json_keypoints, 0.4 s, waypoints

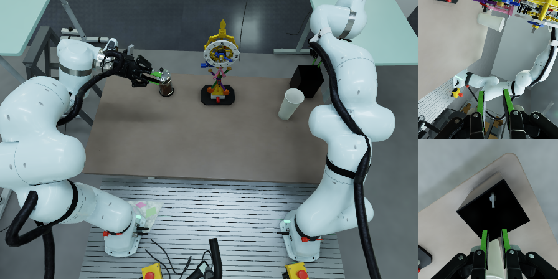R 695 -470 213, -1 0 -100, -50 -87 0, 22. L 484 243 315, -8 -94 -34, 30 -35 89, 29. Camera -143 27 1050, 44 0 -90, 3 -100 1
{"right": {"points": [696.5, -470.3, 332.7, 705.9, -451.4, 212.6, 684.8, -488.3, 212.7]}, "left": {"points": [492.8, 355.3, 355.6, 491.2, 234.3, 336.4, 476.3, 251.4, 292.8]}}

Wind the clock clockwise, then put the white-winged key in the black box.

{"done": true}
